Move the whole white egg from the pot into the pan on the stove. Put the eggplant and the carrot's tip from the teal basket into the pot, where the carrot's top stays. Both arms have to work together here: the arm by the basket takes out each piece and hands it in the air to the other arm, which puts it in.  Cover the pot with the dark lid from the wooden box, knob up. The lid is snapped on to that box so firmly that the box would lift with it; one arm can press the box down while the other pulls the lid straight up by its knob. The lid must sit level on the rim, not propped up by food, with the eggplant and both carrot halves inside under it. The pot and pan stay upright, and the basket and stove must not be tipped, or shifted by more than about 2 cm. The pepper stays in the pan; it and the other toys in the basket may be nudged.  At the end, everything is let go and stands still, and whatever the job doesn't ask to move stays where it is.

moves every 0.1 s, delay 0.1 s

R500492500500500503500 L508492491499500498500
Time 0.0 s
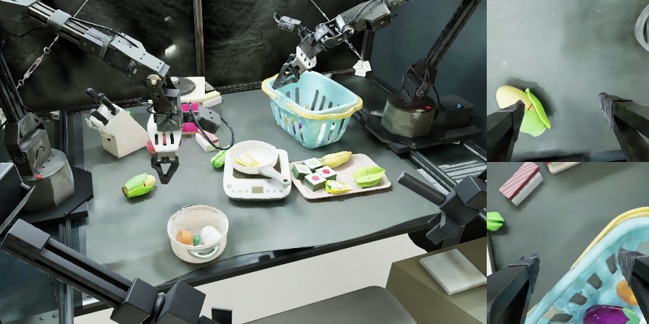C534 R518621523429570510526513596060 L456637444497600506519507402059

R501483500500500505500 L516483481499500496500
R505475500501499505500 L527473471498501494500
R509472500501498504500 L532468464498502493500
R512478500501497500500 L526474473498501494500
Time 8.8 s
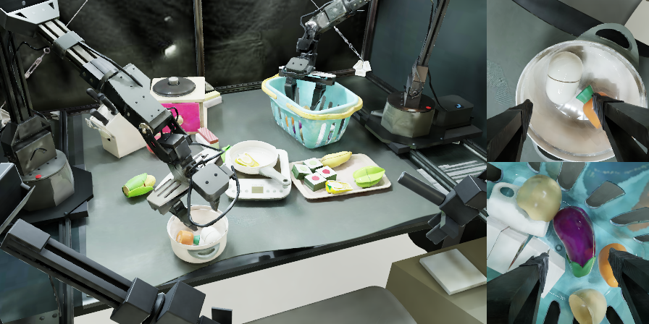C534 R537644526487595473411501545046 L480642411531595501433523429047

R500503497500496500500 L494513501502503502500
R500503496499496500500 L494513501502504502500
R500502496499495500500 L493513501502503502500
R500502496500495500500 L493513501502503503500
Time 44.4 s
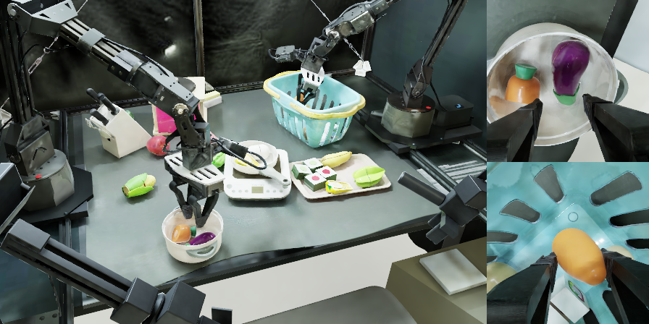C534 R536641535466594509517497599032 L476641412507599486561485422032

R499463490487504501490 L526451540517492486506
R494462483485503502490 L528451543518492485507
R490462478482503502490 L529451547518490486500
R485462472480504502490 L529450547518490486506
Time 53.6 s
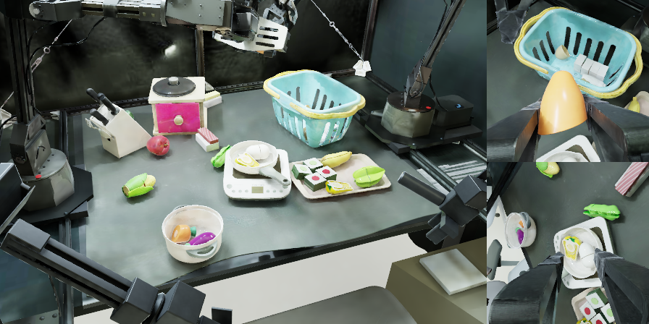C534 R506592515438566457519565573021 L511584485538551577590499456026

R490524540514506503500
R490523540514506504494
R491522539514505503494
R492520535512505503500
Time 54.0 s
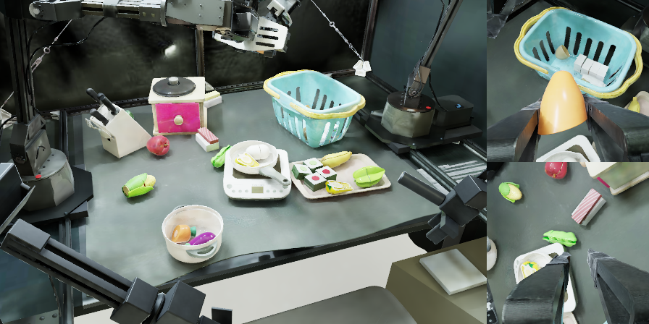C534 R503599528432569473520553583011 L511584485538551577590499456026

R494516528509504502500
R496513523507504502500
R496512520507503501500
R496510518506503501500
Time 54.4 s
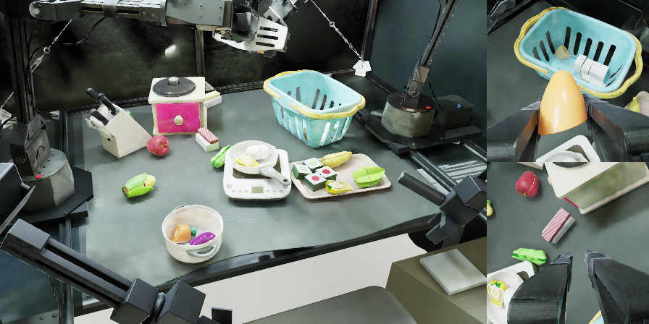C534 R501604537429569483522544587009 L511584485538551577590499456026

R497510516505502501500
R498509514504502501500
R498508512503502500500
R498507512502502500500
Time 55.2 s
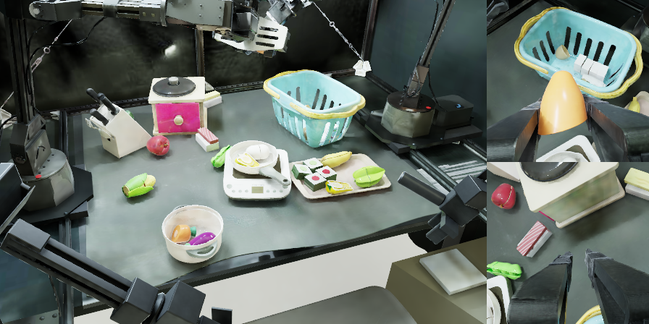C534 R499608543427568492524536590009 L511584485538551577590499456026

R500504505
R500504504
R500502505
R500502504
R500502503
R500502502
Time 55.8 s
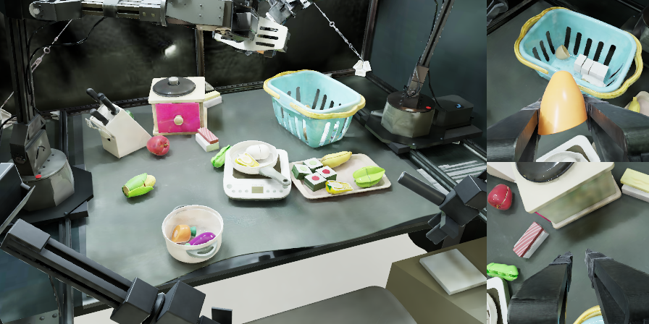C534 R499608544427568492524536590009 L511584485538551577590499456026

hold
hold
hold
hold
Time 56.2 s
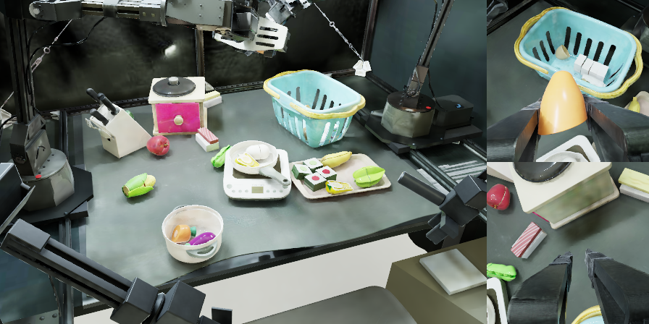C534 R499609545427568493524536590009 L511584485538551577590499456026

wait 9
L500504493500502502490
L500516474497507508490
L497534447494514517490
L491552417491521526490
L480564395490527533490
L465568384489532537490
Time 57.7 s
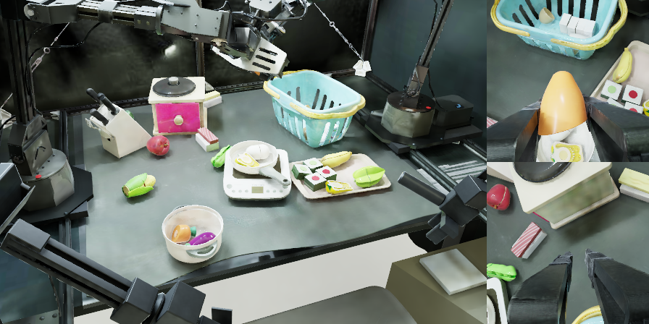C534 R499609545427568493524536590009 L509598462538567564576517437026

L450568383490535540490
L437563390491535540490
L430555403492533538490
L430545420494529533490
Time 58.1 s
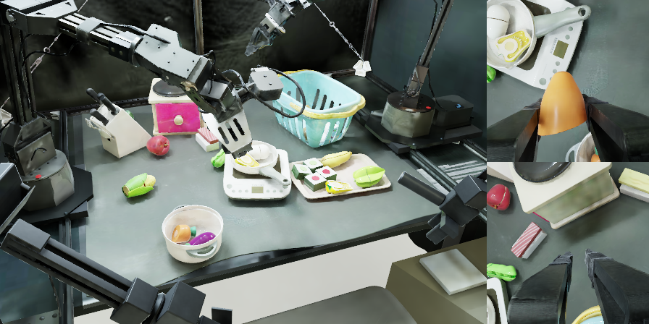C534 R499609545427568493524536590009 L493616427527586543535533412026

L439534441495524527490
L456523463497515518490
L476514484499506510490
L489508495500502505490
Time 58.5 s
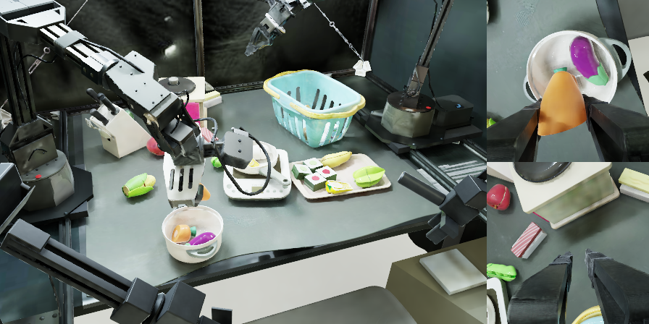C534 R499609545427568493524536590009 L476625407513594533501533406026

L493507500501501504490
L494506500501500503490
L494506500
L494505500
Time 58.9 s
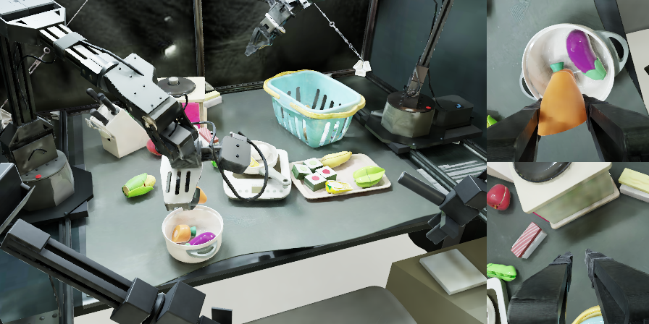C534 R499609545427568493524536590009 L475626406511594533500533406026

L495504500
L497503500
L498502500
hold
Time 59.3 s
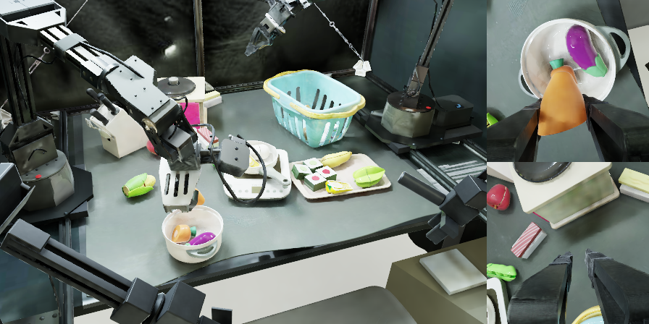C534 R499609545427568493524536590009 L474627407509594533500533406026

hold
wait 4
L501502500497494498490
L502505501494489497490
L504507504491484496490
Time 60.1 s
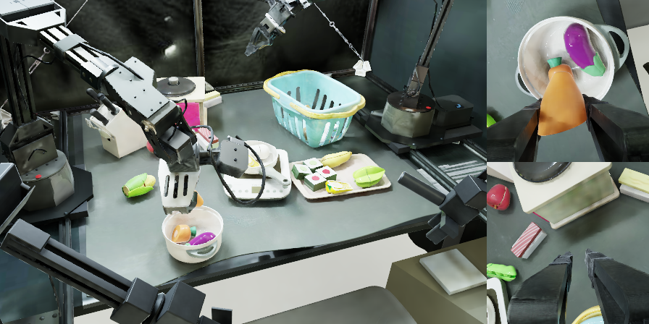C534 R499609545427568493524536590009 L473628406509594532503532405026

L505507507490481495490
L505506509489480494490
L505505507489480494490
L505504507489480494490
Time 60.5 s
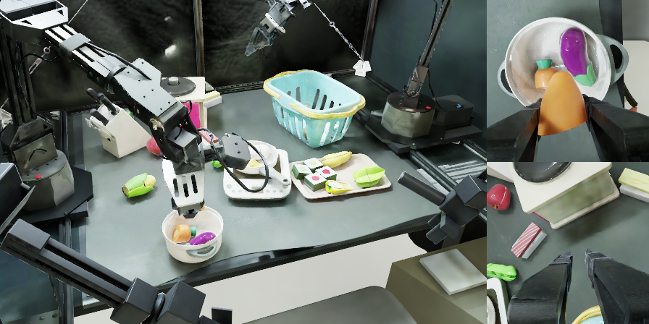C534 R499609545427568493524536590009 L474633407507597522529519406026

L506504507489480494490
L506504507489480493490
L505504507489480493490
L505503506489480493490
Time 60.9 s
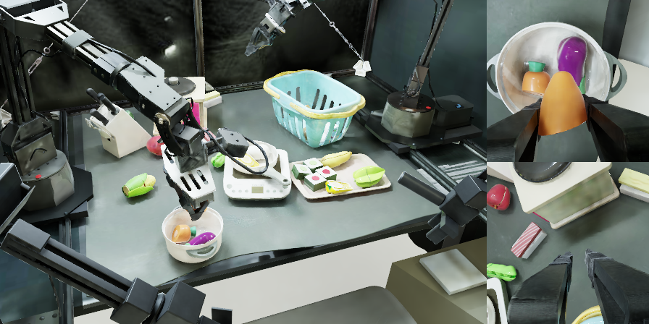C534 R499609545427568493524536590009 L475635408509599513549507413026

L506504507489480494490
L506505508489480494490
L506505507489480494490
L506505507490480493490
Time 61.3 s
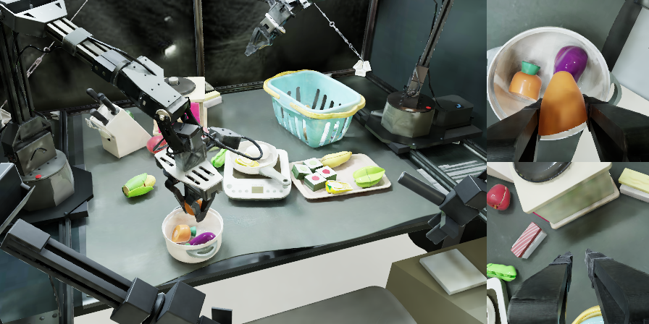C534 R499609545427568493524536590009 L476638410513599504569494428026

L506505506490480493490
L506505506489480494490
L506506508489480494490
L506507508490480494490
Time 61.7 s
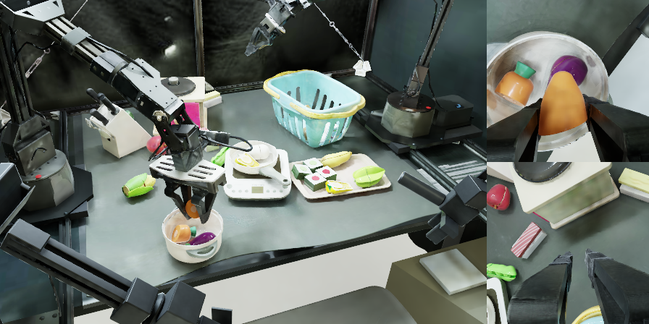C534 R499609545427568493524536590009 L477642411519598496584481449026

L506508508490480493490
L506509507490482494490
L505511507491483494490
L505509506493487496490
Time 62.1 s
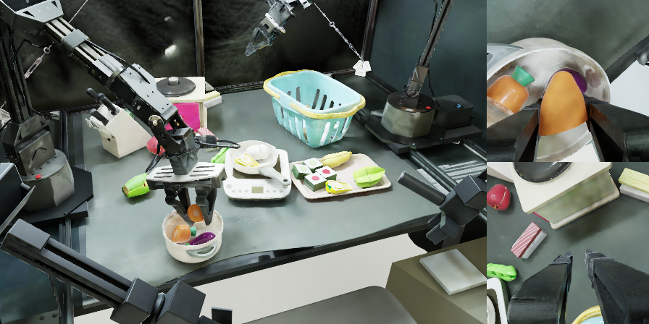C534 R499609545427568493524536590009 L478646413528595489592470476026

L503510504496493497490
L503512504498496498490
L502514504499497499490
L501513504
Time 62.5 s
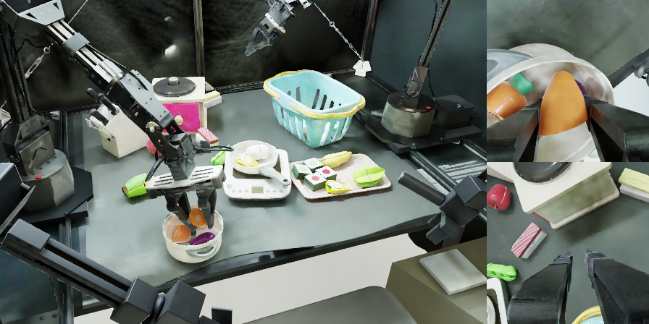C534 R499609545427568493524536590009 L479649413532594488593467482026

L500512504
L501508504500499500514
L500506505500499501508
L499505504500499501505
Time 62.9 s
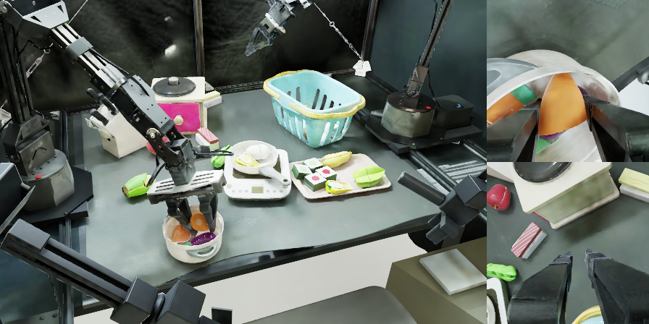C534 R499609545427568493524536590009 L480651413532594488593466484031

L500503504
L500503504
L500503504
L499503504
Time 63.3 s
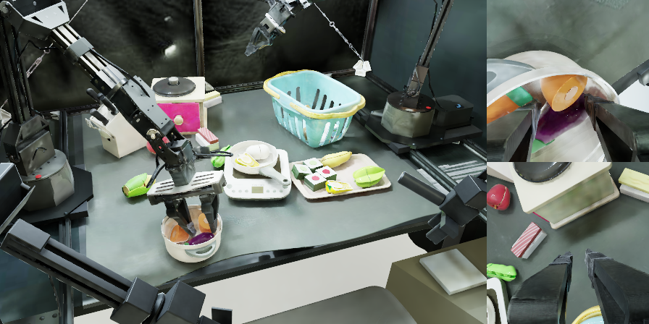C534 R499609545427568493524536590009 L479652414532594487593466484034

L500501502
hold
hold
L496490502
L493479503
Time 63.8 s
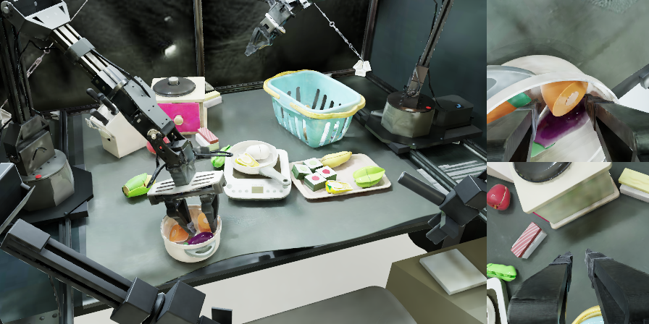C534 R499609545427568493524536590009 L479652415532594488593467485034

L489463504500500500505
L487452504500500499505
L485447504500500498515
L486445502499500498513
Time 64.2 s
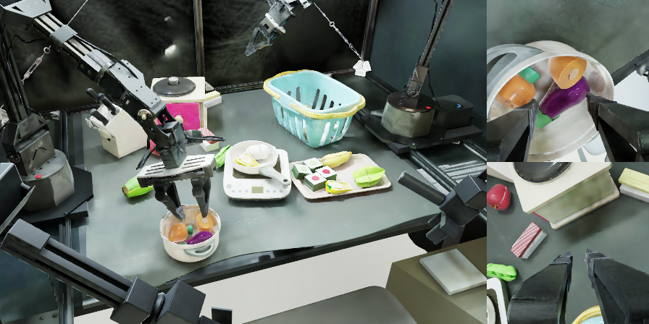C534 R499609545427568493524536590009 L474642416530595488594469484040

L488448500499500498517
L490452499499500498511
L495467498499500497506
L500481497
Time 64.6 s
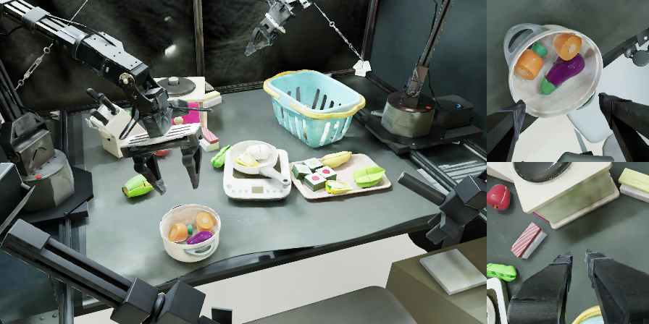C534 R499609545427568493524536590009 L468628418529595489594469484058

L503489495
L504491494
L504491494
L503493496
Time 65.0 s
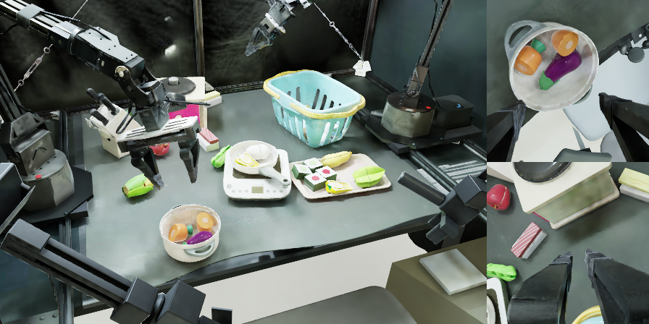C534 R499609545427568493524536590009 L468625418531594488593468484058

L502495498
L501498499
hold
hold
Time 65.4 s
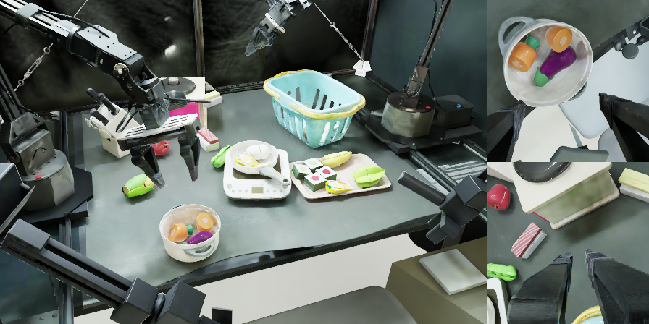C534 R499609545427568493524536590009 L469624417532594488593467484058

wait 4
L502500503500499501500
L507499510501496501500
L513498522501493503500
L521498538502489504500
L525498552502485505500
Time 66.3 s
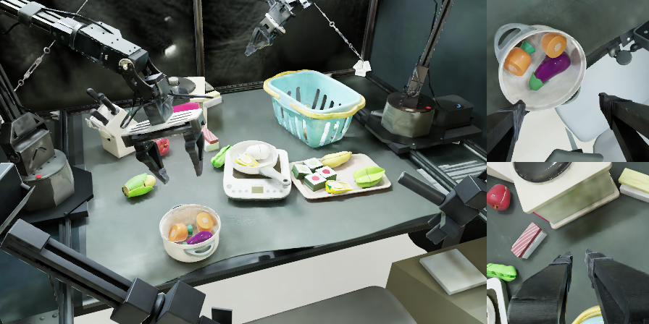C534 R499609545427568493524536590009 L472622421532594490594467488058

L526496564502482506500
L525496575502481507500
L521495586502479508500
L514495595501477508500
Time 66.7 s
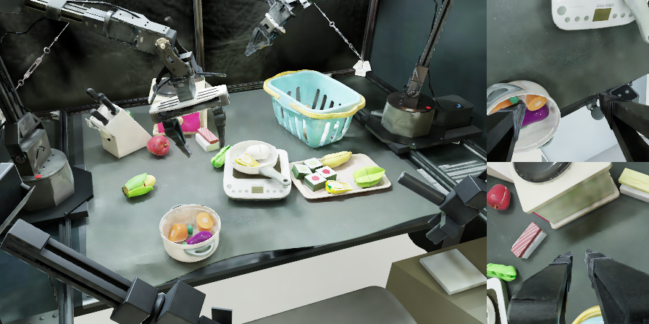C534 R499609545427568493524536590009 L481620443527596498596473508058

L505496602500476509500
L494497607499476509500
L483497608499475509500
L472497607498475508500
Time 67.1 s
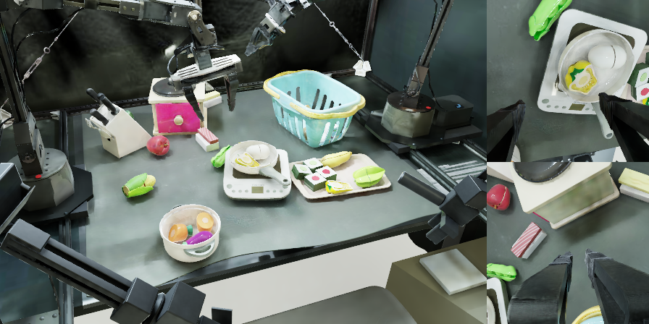C534 R499609545427568493524536590009 L483618479517598505592483535058

L463498601497477508500
L454498595496478507500
L449499584495479506500
L446499574496481505500
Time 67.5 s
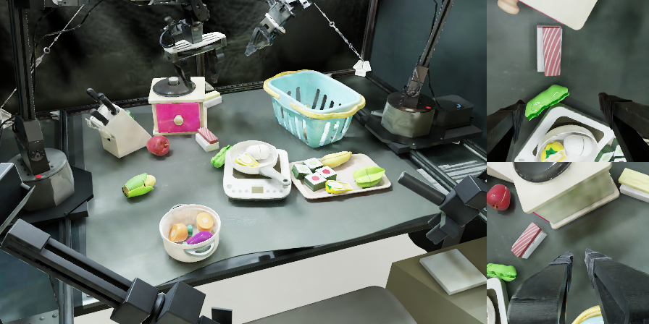C534 R499609545427568493524536590009 L470617514507600505579492560058

L448499560496483504500
L455500547496486503500
L464500534497490503500
L476500521498494502500
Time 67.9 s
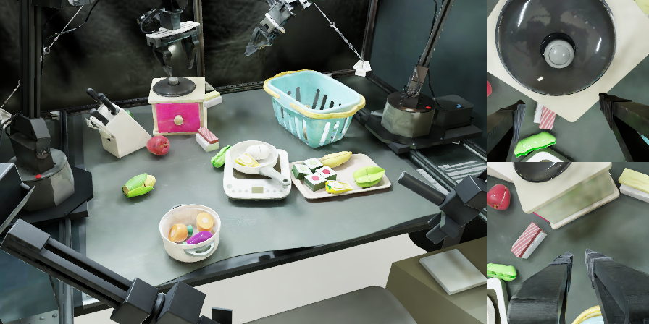C534 R499609545427568493524536590009 L454617535501600501566498575058

L487499509
L495499503
L497500501
L497500501
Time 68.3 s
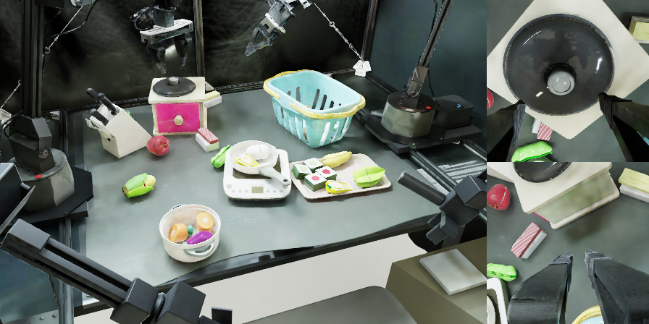C534 R499609545427568493524536590009 L450617538500600500563500578058

L497500501
L497500501
L497500501
L498500501
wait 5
R493501502
R475505505500499501500
